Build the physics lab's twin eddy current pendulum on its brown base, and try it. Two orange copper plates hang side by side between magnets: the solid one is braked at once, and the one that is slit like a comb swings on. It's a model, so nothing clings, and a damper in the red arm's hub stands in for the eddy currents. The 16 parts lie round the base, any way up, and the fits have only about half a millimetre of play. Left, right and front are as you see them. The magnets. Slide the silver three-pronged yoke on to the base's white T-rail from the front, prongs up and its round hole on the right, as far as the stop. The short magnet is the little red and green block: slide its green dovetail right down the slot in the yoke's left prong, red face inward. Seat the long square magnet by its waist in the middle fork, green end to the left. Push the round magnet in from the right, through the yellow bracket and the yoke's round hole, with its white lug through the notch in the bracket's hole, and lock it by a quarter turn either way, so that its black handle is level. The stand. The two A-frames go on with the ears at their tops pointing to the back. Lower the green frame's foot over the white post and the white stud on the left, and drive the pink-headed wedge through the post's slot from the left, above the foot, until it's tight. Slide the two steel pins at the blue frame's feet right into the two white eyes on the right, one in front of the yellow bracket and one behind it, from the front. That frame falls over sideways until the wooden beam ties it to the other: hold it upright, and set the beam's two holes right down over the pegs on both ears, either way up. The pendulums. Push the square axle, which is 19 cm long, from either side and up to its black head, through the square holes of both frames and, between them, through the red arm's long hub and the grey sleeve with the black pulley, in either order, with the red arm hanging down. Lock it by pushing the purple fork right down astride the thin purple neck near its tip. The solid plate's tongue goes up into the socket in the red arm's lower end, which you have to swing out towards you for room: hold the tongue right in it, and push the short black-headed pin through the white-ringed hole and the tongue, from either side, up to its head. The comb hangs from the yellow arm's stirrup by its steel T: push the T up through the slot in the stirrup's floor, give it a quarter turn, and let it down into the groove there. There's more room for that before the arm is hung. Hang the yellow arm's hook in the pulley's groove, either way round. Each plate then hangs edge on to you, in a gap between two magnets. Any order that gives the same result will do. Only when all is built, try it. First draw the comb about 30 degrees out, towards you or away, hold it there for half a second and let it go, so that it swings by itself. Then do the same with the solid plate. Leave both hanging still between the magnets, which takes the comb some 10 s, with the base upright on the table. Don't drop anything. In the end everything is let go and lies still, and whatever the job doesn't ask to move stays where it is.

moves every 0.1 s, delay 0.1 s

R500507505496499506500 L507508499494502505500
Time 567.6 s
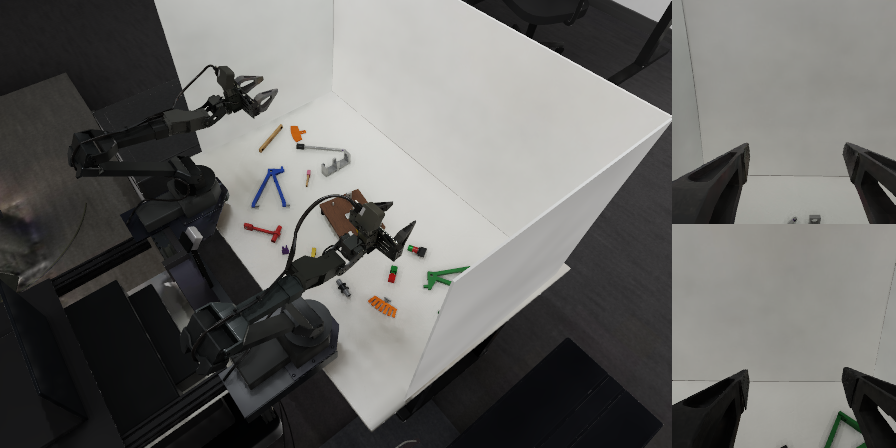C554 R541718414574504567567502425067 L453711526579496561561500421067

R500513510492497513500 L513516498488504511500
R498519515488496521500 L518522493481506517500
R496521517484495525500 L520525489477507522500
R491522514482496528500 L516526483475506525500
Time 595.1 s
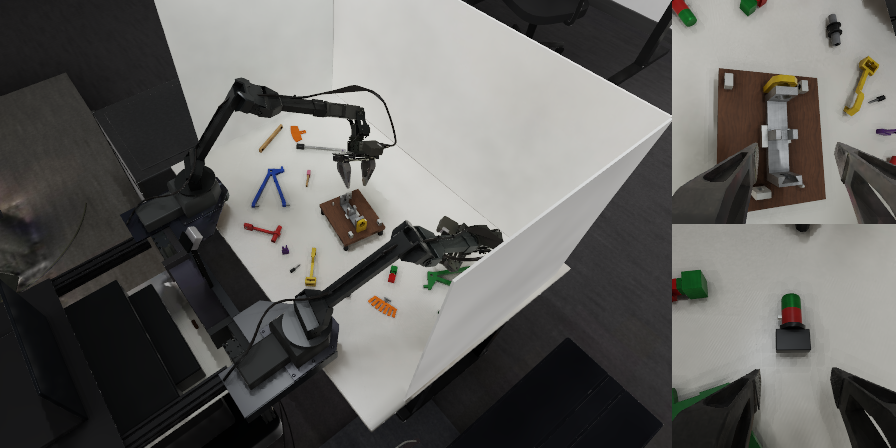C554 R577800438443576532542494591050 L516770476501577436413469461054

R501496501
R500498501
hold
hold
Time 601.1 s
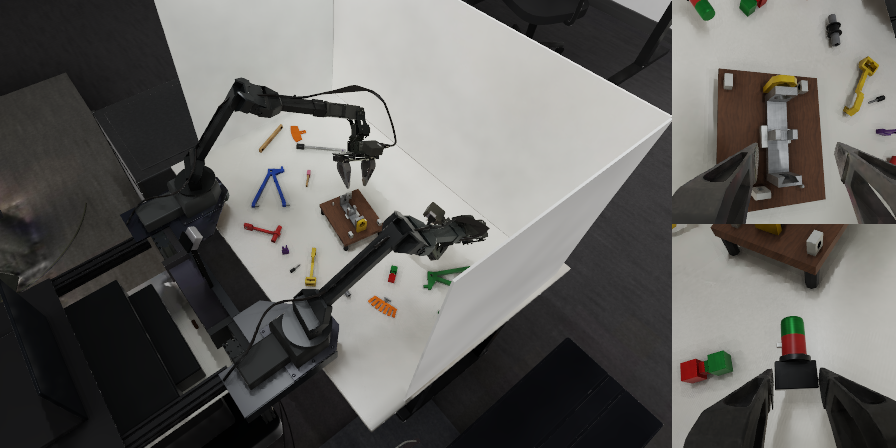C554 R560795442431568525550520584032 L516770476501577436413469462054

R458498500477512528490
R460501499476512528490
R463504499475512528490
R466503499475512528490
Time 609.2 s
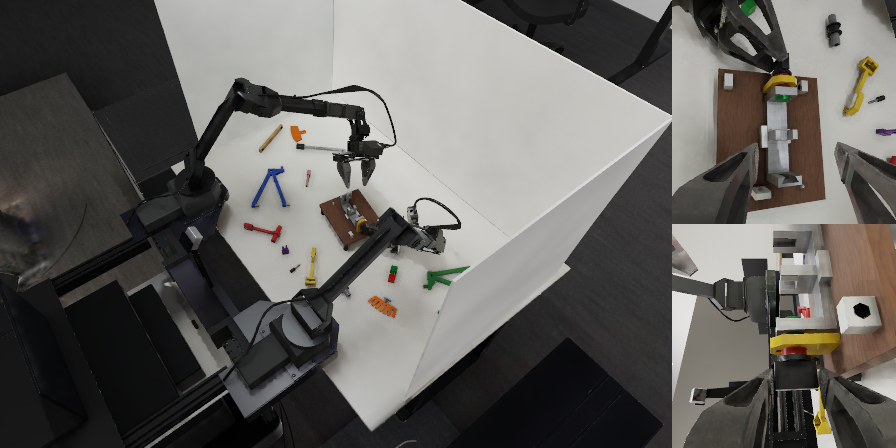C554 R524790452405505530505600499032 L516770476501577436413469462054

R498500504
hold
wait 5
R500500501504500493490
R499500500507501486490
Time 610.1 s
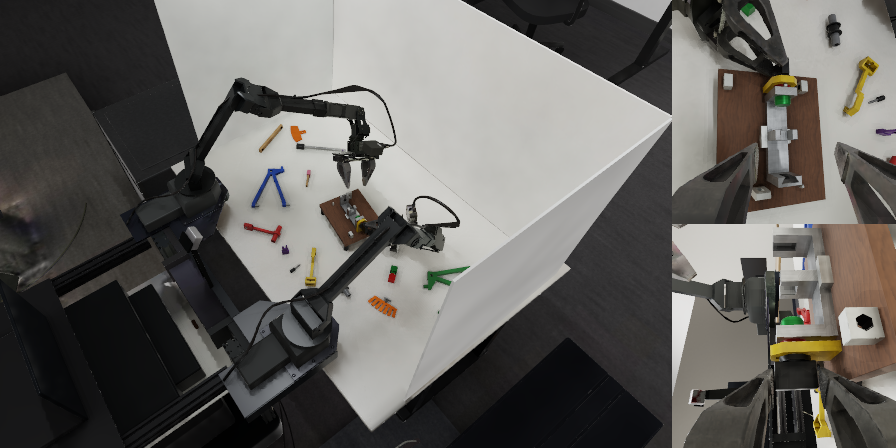C554 R524790453405506530506600499032 L516770476501577436413469462054

R499499500509501481490
R500499500509501479490
R500498500509500479490
R500499500509500479490
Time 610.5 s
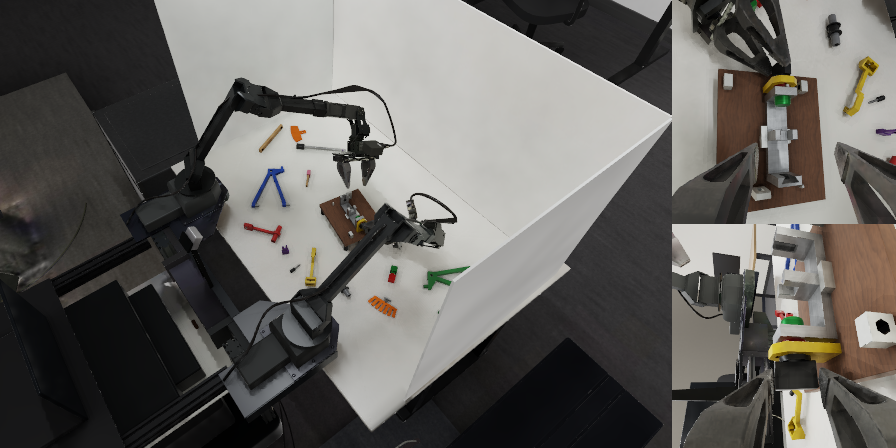C554 R524790453408521532525596510032 L516770476501577436413469462054

R500499500510500479490
R500499500510501479490
R500499500509501479490
R500499500509501479490
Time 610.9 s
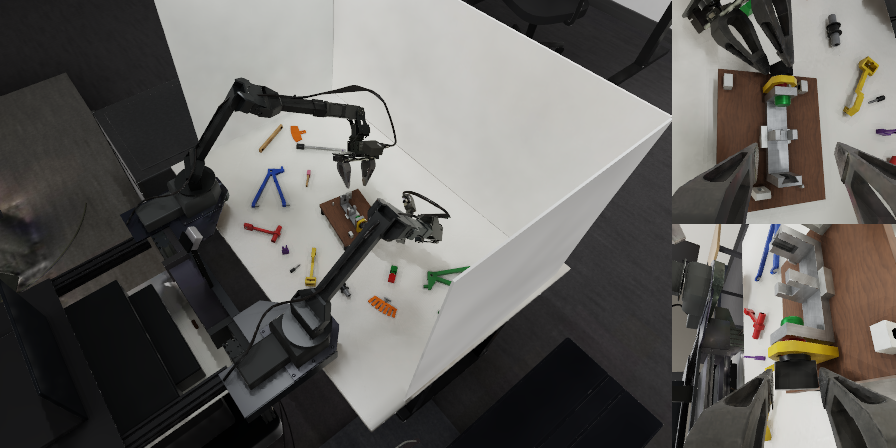C554 R524790453414537535546586521032 L516770476501577436413469462054

R500499500509501480490
R500498500509500480490
R500499500509501479490
R500498500510501479490
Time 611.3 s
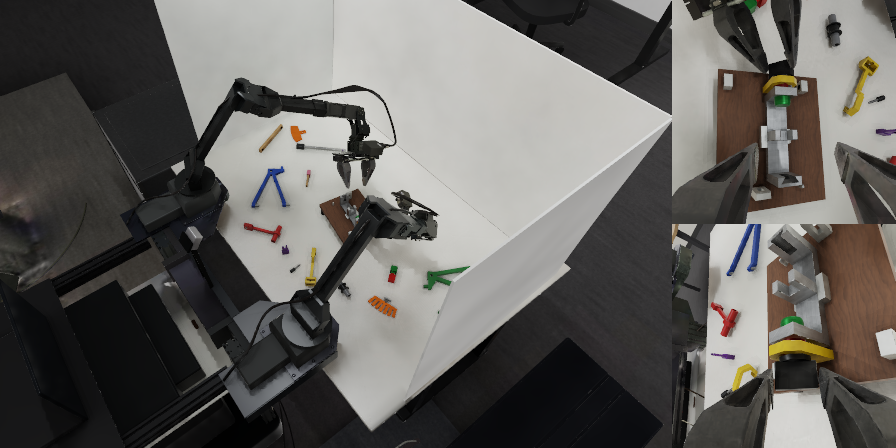C554 R524790453425552541565570531032 L516770476501577436413469462054

R500498500509501480490
R500499499509501480490
R499499499509501480490
R500499499509501480490
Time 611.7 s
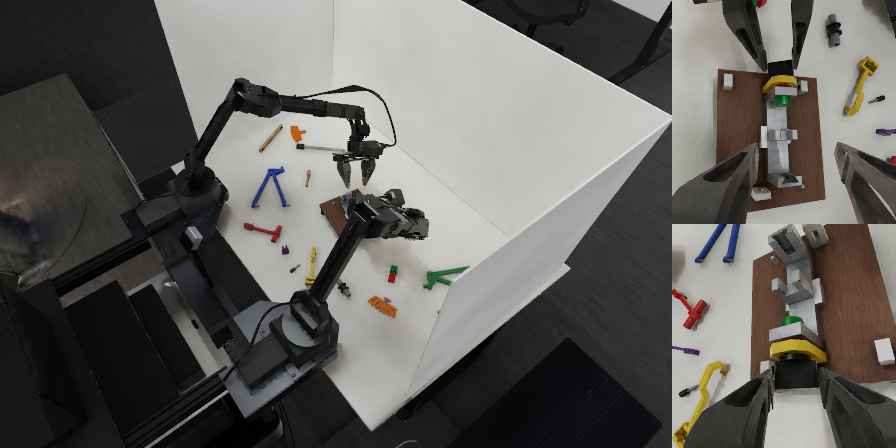C554 R523790453438563548579548538032 L516770476501577436413469462054

R499499499509501481490
R500498499509502481490
R500498499509502481490
R500498499509502481490
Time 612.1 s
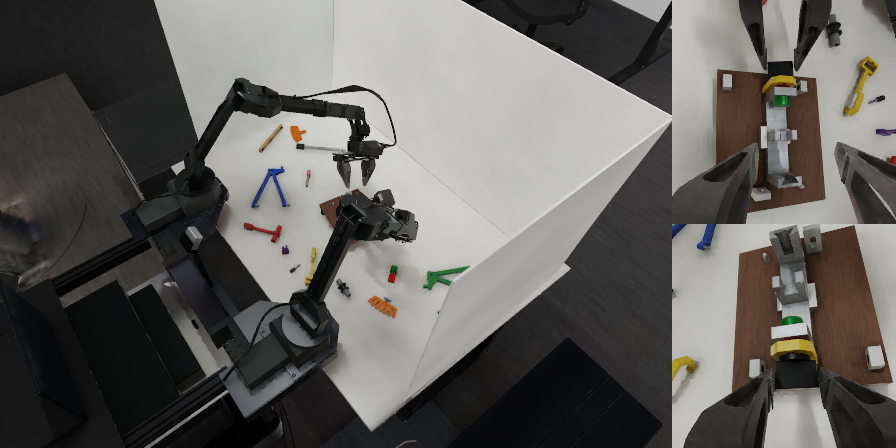C554 R524790453454569556587523543032 L516770476501577436413469462054

R499498498509502481490
R498499498508502482490
R499499498505502489490
R499498499502502496490
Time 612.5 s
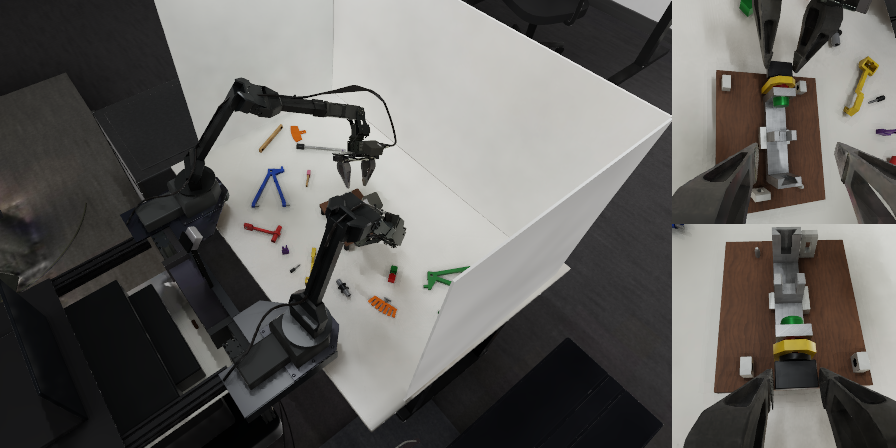C554 R524790453470571564589497545032 L516770476501577436413469462054

R499499498
R498499498
R499499498
R499499499
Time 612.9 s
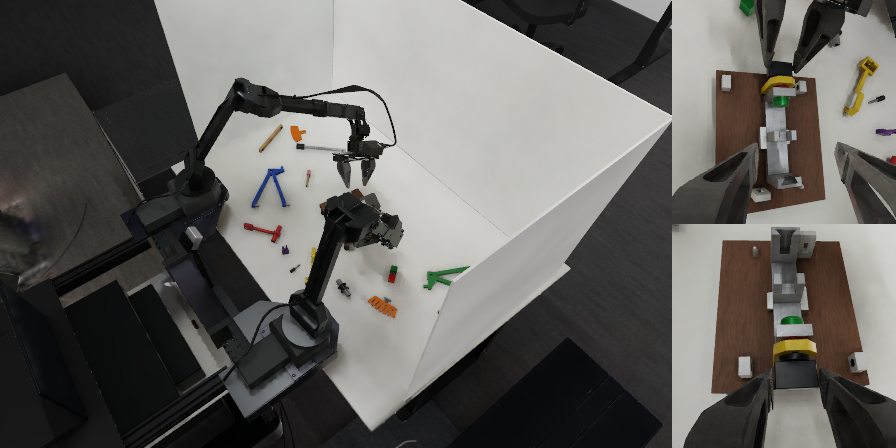C554 R524790453473571565590495544032 L516770476501577436413469462054

hold
hold
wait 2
R500499499500500500514
R500499499500500500510
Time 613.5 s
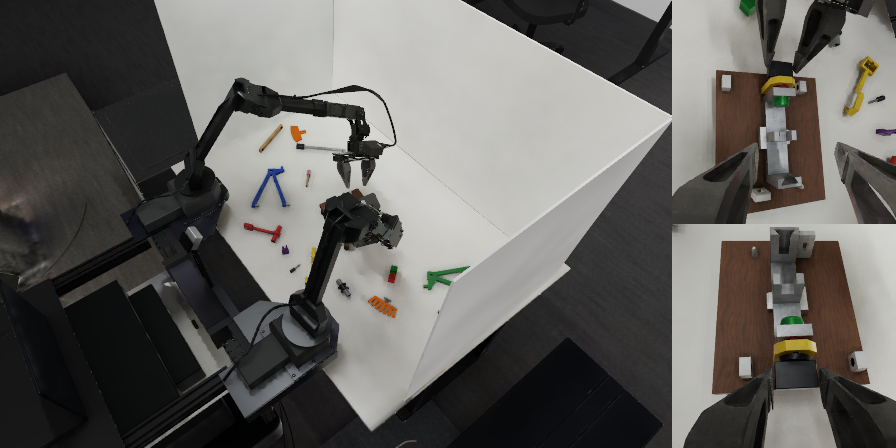C554 R523790453473571565590495543032 L516770476501577436413469462054

R499499499500500500508
R498505497
R499505498
R499504498
R499504498
R499504498
R500503499
